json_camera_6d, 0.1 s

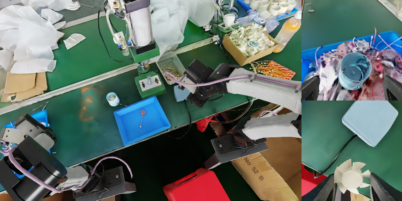R 190 -8 774, -9 24 97, 60 -76 25, 38. L -549 182 753, -84 30 46, -6 -88 47, 71. Camera 809, -10 -45 -89
{"right": {"position": [0.190, -0.008, 0.774], "rotation": [-0.792, -0.605, 0.081, 0.604, -0.759, 0.245], "gripper": 0.038}, "left": {"position": [-0.549, 0.182, 0.753], "rotation": [-0.540, -0.369, -0.757, -0.056, -0.881, 0.470], "gripper": 0.071}}

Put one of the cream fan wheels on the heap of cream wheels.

{"right": {"position": [0.251, -0.058, 0.783], "rotation": [-0.709, -0.701, 0.075, 0.701, -0.690, 0.183], "gripper": 0.032}, "left": {"position": [-0.549, 0.182, 0.753], "rotation": [-0.541, -0.369, -0.755, -0.055, -0.881, 0.470], "gripper": 0.072}}
